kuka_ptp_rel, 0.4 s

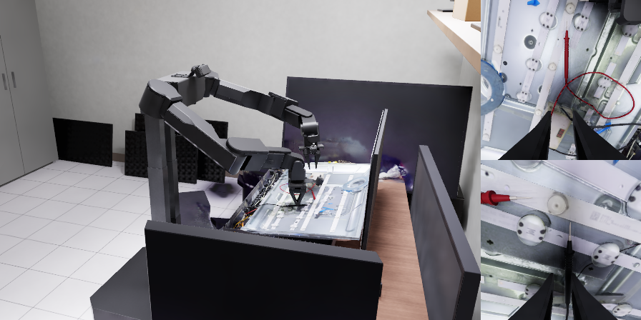R joints -61 9 85 -62 -74 -37 71, 634 -34 89, 5 0 -100, 29 -96 1, 18. L joints 68 -26 -76 66 60 -33 -70, 662 125 188, 16 -13 -98, -95 -30 -11, 24. Torso joints 60. Base. Camera 959 -1674 875, -31 89 -34, 94 33 0

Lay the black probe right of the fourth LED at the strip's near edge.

R: PTP_REL {A1 -2.94, A2 9.02, A3 -0.29, A4 -16.83, A5 1.78, A6 -7.35, A7 1.16}
R: GRIP(19.1)
L: GRIP(24.7)
SET_base({forward 0.0, left 0.0, turn_left 0.05})
